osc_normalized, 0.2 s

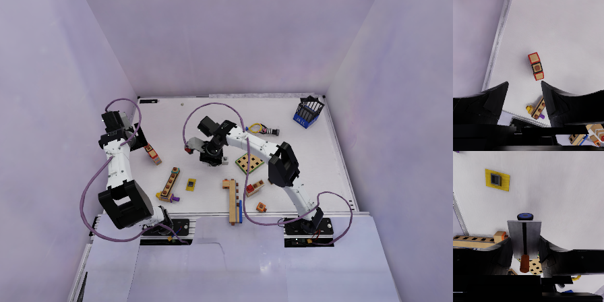R 284 106 92, -5 44 -90, 100 6 -2, 49. L 312 445 175, 55 23 -80, 41 -91 2, 74. Camera -178 27 953, 51 1 -86, 0 -100 -2

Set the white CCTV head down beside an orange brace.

[-0.039, 0.023, -0.054, -0.022, -0.031, 0.131, 0.81, 0.002, -0.003, 0.004, 0.000, 0.000, 0.000, -0.79]
